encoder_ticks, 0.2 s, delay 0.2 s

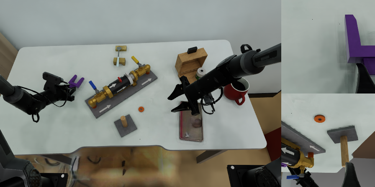R joints 8 113 -47 62 50 36, 260 -108 151, -9 66 -74, -99 -14 0, 45. L joints 23 141 -52 51 -49 -5, 416 340 37, 70 -34 -63, -43 -90 1, 26. Camera -10 0 728, 48 2 -87, -3 -100 -3
2143,3335,1510,2756,2612,2457,45,2312,3650,1453,2633,1490,1989,26

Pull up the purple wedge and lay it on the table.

2143,3335,1510,2756,2612,2457,45,2320,3717,1421,2642,1452,2025,0
